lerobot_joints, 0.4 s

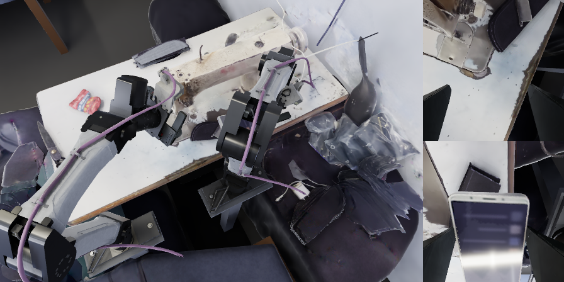R joints -51 78 57 -66 -1 44, 149 -327 100, 3 -2 -100, -100 8 -3, 77. L joints -45 70 59 -34 16 17, 206 -66 182, 28 -67 -69, -93 -37 -2, 86. Camera -203 -9 857, 40 -19 -90, -44 -90 -1
{"right_j1.pos": -50.6, "right_j2.pos": 78.3, "right_j3.pos": 57.0, "right_j4.pos": -66.5, "right_j5.pos": -0.7, "right_j6.pos": 44.1, "right_grip.pos": 89, "left_j1.pos": -45.1, "left_j2.pos": 70.3, "left_j3.pos": 58.6, "left_j4.pos": -33.9, "left_j5.pos": 16.1, "left_j6.pos": 17.2, "left_grip.pos": 99}

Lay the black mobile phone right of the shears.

{"right_j1.pos": -38.2, "right_j2.pos": 73.3, "right_j3.pos": 56.6, "right_j4.pos": -71.0, "right_j5.pos": -3.4, "right_j6.pos": 47.0, "right_grip.pos": 71, "left_j1.pos": -54.2, "left_j2.pos": 71.7, "left_j3.pos": 61.0, "left_j4.pos": -35.1, "left_j5.pos": 14.9, "left_j6.pos": 18.9, "left_grip.pos": 100}
